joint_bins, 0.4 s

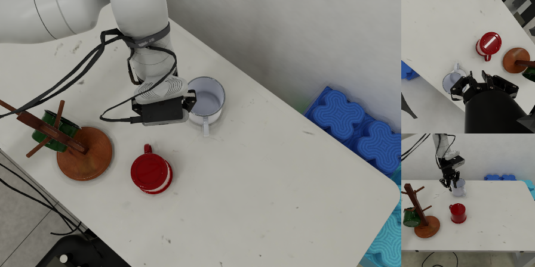R joints 47 81 129 -45 -204 95 91, 582 36 140, -7 -15 -99, -90 43 0, 39. Camera 525 -193 885, 13 20 -97, 84 -55 0

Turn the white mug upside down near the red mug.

135 171 116 137 105 124 141 128
